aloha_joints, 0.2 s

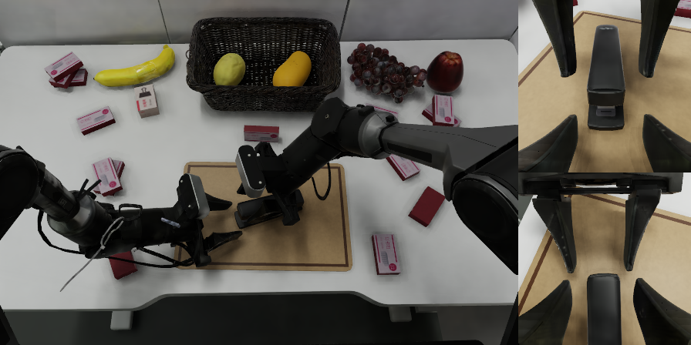R joints 34 118 -70 51 49 -110, 264 19 66, -21 59 -78, 94 33 -1, 51. L joints -20 116 -26 50 -54 3, 248 55 32, 27 -81 -53, -95 -32 1, 51. Camera 2 -2 699, 45 1 -89, 1 -100 -1
[-0.346, 2.020, -0.451, 0.878, -0.934, 0.046, 0.51, 0.596, 2.060, -1.220, 0.882, 0.860, -1.914, 0.51]

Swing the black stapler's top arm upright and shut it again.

[-0.417, 2.121, -0.533, 0.800, -0.950, 0.076, 0.51, 0.617, 2.093, -1.207, 0.914, 0.803, -1.939, 0.50]
